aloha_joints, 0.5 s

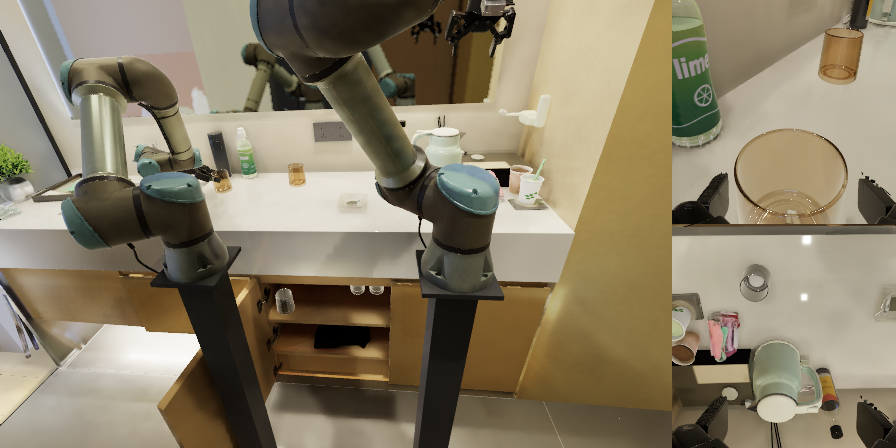R joints 44 -126 111 -95 -70 -41, 374 -372 508, 47 2 -88, 1 100 3, 88. L joints 119 -34 86 -144 -150 -92, 658 561 67, 43 -75 -50, -87 -50 1, 88. Camera -611 -147 574, 86 14 -50, 13 -99 -6
[2.070, -0.601, 1.498, -2.517, -2.618, -1.610, 1.00, 0.766, -2.205, 1.932, -1.650, -1.218, -0.712, 1.00]

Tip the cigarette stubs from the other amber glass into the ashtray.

[2.063, -0.590, 1.503, -2.564, -2.618, -1.643, 0.36, 0.766, -2.205, 1.932, -1.650, -1.218, -0.712, 1.00]
